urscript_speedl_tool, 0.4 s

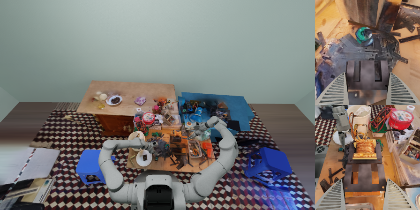R 335 1179 604, -57 82 3, 8 2 100, 100. L 17 1417 524, 45 88 15, 33 -1 -94, 98. Camera 1460, 1 76 65, 100 -2 0

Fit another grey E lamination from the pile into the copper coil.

speedl(in_tool([0.000, 0.000, 0.000, 0.00, 0.00, 0.00]), a=5) # right
rq_move(51) # right
speedl(in_tool([0.083, -0.016, -0.075, -0.08, 0.00, 0.11]), a=5) # left
rq_move(54) # left
